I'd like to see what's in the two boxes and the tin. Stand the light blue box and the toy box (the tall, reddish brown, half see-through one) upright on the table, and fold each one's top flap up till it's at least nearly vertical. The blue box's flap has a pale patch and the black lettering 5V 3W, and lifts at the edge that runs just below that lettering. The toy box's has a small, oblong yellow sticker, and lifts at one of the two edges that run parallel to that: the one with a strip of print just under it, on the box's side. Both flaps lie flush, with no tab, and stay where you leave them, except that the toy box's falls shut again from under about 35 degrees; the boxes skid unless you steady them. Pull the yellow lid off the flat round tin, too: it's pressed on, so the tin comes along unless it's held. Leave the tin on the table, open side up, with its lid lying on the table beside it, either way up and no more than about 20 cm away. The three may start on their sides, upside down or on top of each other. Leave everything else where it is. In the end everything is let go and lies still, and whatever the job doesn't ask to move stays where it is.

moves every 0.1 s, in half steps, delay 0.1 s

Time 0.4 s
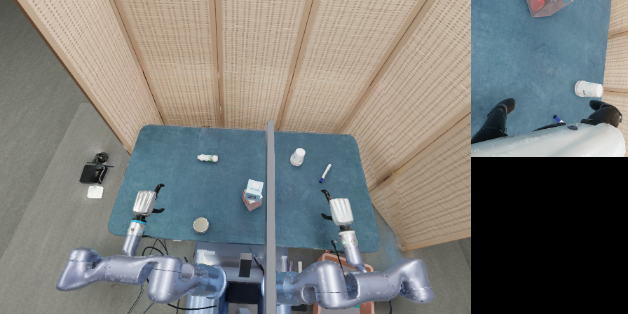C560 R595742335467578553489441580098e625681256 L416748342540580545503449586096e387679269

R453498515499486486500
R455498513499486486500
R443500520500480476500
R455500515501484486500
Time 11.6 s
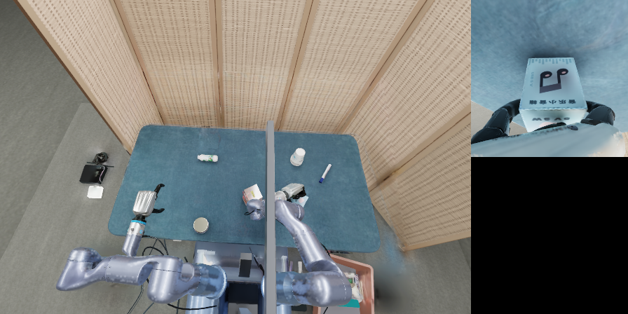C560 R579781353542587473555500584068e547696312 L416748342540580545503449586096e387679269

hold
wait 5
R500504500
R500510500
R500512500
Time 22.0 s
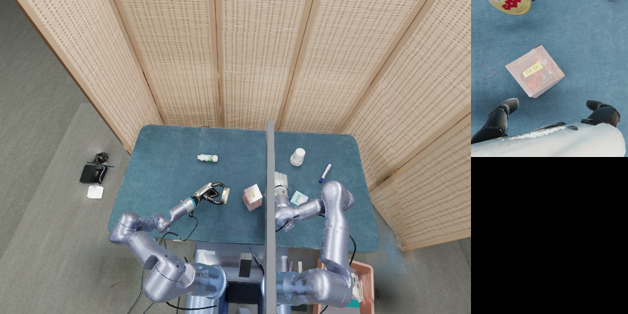C560 R536757362456590505516502599090e580668314 L484766353598501478521521595073e406700301

R460484503510488531500 L531484518480498475490
R462486502510488529500 L529482520480498475490
R462486502510488529500 L529482520478498475490
R460488503510488531500 L531482520478498473490
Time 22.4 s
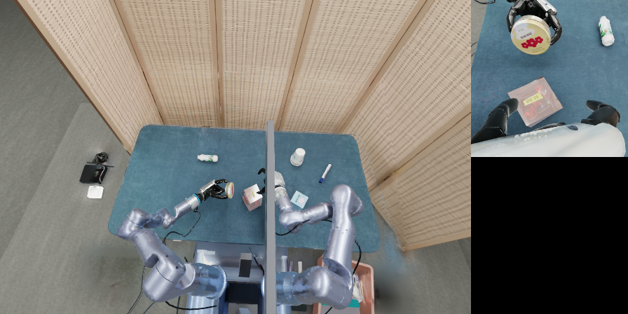C560 R527753364436576508508496600090e588673312 L489762358596479483523532592073e411702305

R464490502508488528500 L529484516480498477490
R472494502507490522500 L525486512485498481490
R476494502505492518500 L519488513489498485490
R488500499503496510500 L511494507493500492490
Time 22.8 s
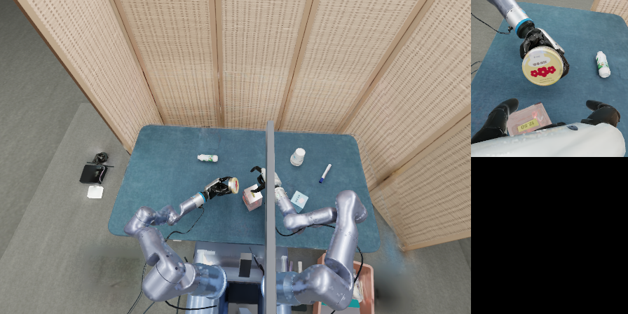C560 R519750364422562507501490600090e593679309 L494759362592462489527541587073e415705307

R490498501503496508500 L510494505495500492490
R486496501503496510500 L509494507493498490490
R486496501503496510500 L512494503493500490490
R488496501503496510500 L510492505493500492490
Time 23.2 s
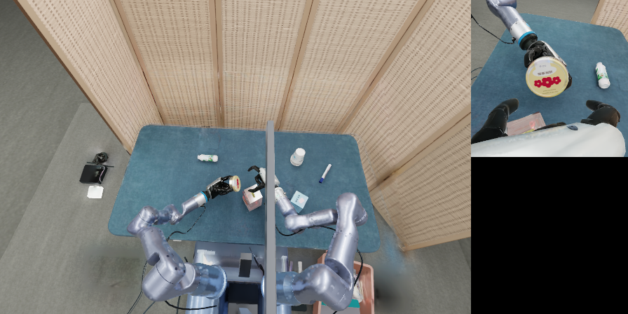C560 R516749365418556506499488599090e594683307 L496758364589455493529544585073e417706308

R488498501503496510500 L510494505495500492490
R488498501503498510500 L510494505493500492490
R492498501502498506500 L508496503496500494490
L506498500
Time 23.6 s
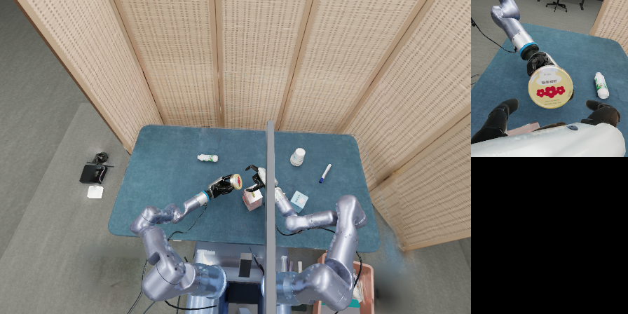C560 R513748365414551505497485599090e595686306 L497756365587450495531546583073e419707309

hold
hold
hold
R484512501
R472518502498498502500
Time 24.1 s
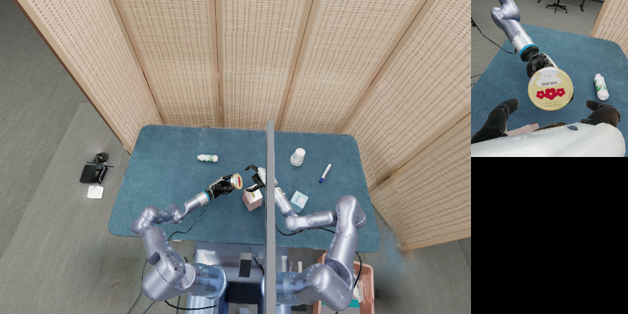C560 R513748365414550505497485599090e595687306 L498756365586450496531546583073e419707309

R470516502
R476512504
R480512501
R482510499
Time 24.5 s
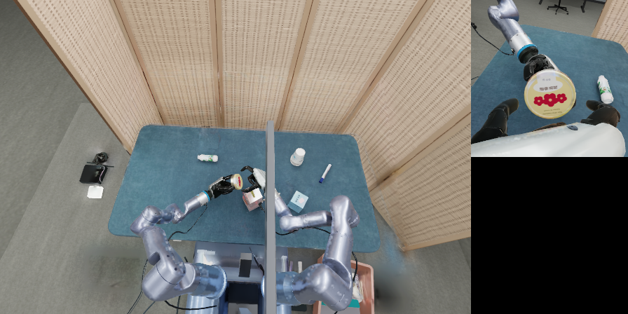C560 R508751366413549504496486599090e591690308 L498756365586450496531546583073e419707309

R490504501
R490504501
R490504503
R486506501
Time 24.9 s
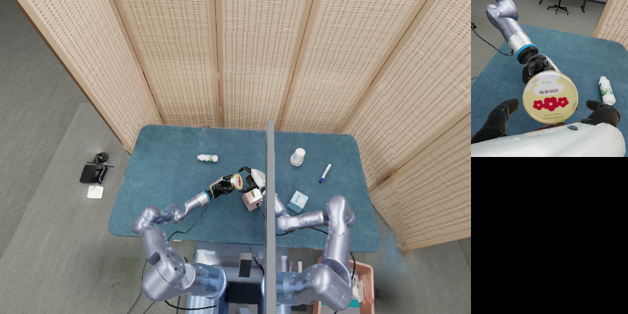C560 R506753366413549504496486599090e589692308 L498756365586450496531546583073e419707309

R486506503
R490504501
R496500500500500500460
R500500502502500500460
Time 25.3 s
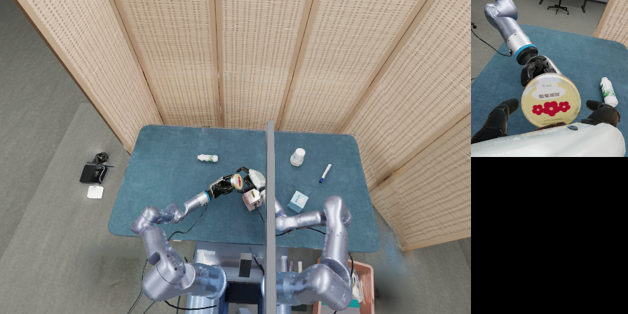C560 R503754366413549503496486599082e587693309 L498756365586450496531546583073e419707309

R500500502502500500484
R500500502500502500484
R500500500500502500484
R500498500
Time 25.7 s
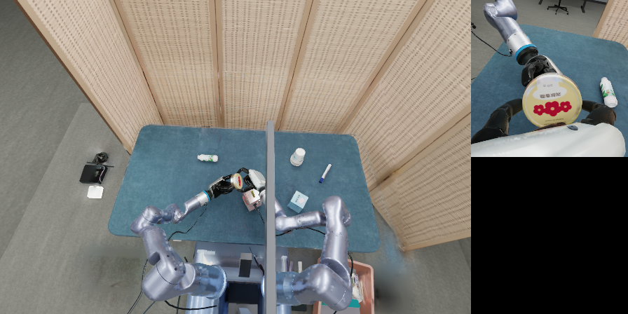C560 R503754366413549504496486599074e587694309 L498756366586450496531546583073e419707309

hold
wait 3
R506496502
R512492501
R518490501
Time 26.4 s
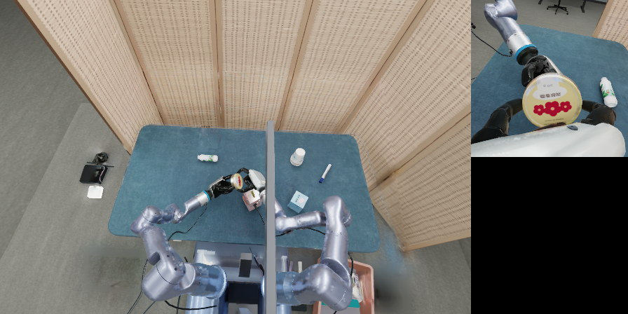C560 R504753365413549504496486599074e588693309 L498756365586450495531546583073e419707309

R524488502 L498502502
R524488504 L496504502
R520490503
R514494497 L496500504
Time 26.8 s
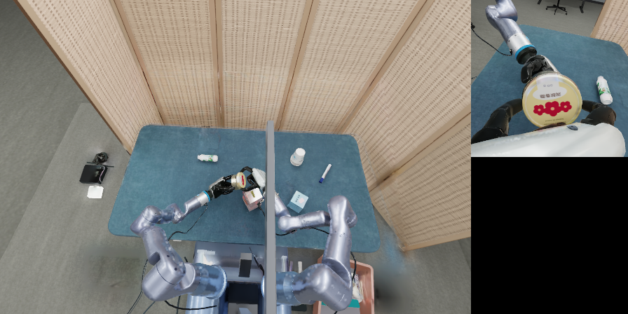C560 R508751366413549505497485599074e591691308 L498756365586450495532546583073e419707309

R512496495 L496498504
R514496497
R514496497
R512498497
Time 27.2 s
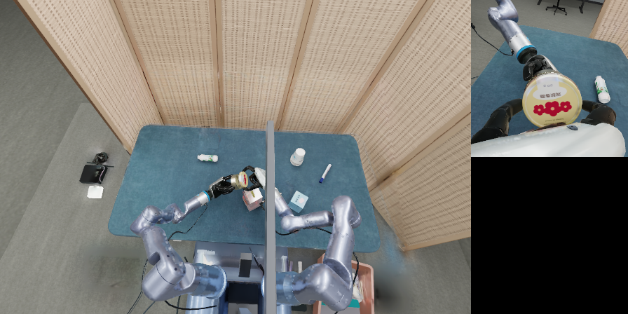C560 R510749366413549505497485599074e593689307 L498756365586450495531546583073e419707309

R506502496
R502504496
R500504496
R500504496
R500504496
R500502498
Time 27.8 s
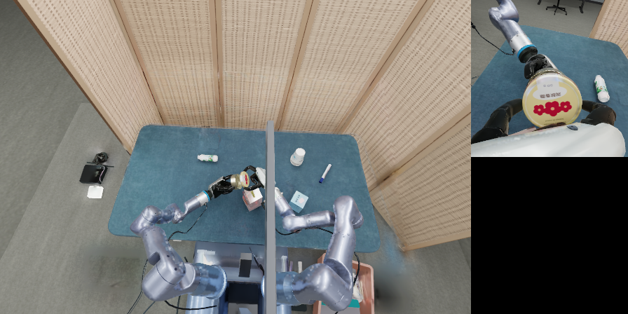C560 R511749366413549505497485599074e594687307 L498756365586450495531546583073e419707309

R500502498
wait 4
R523500509499498484490
R545500517500496468490
R556492526502498464490
R552494523502498464490
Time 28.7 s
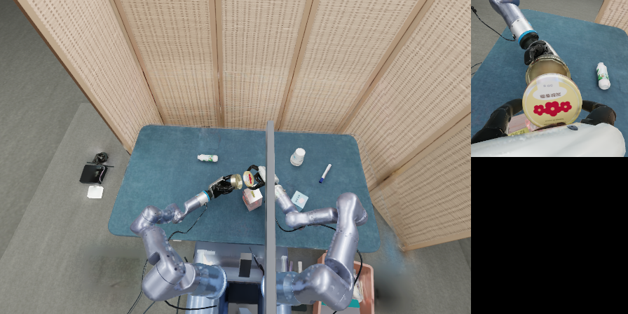C560 R517750368421562503494487599074e594680308 L498756365586450495531546583073e419707309

R552496523502496464490
R552496523500496464490
R554496525500498462490
R554494525502498462490
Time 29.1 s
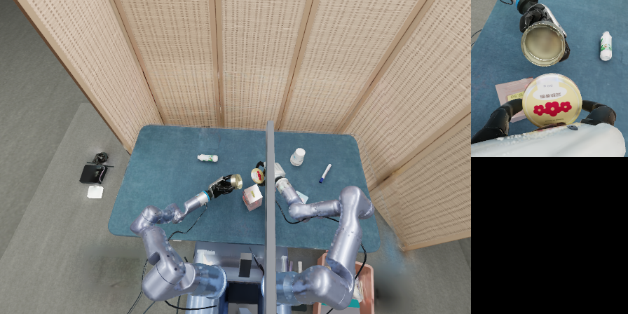C560 R529750372441580501488490599074e592667309 L498756365586450495531546583073e419707309

R552496525502496464490
R552500525502496464490
R548510523502498466490
R546520523502498468490
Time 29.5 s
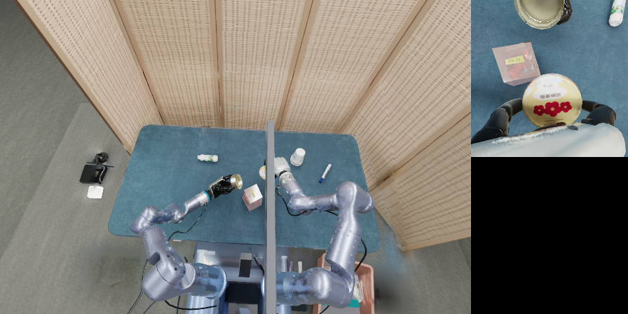C560 R540751376464593501484493598074e586659310 L498756365586450495531546583073e419707309

R539540519500498472490
R535554516500498476490
R518536507499500486490
R510540505499500490490
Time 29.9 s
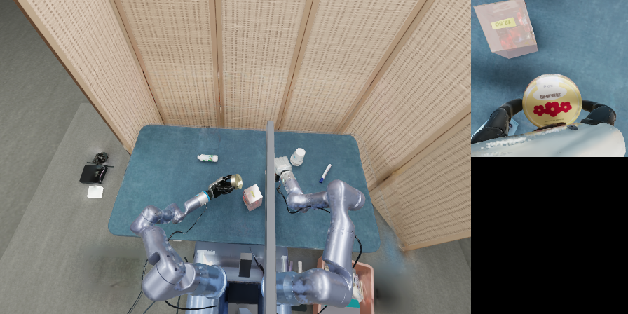C560 R548759379482598501482496598074e581661313 L498756365586450495531546583073e419707309

R511556509501498490490
R514572505499498490490
R518572507501500490490
R516570507501500490490
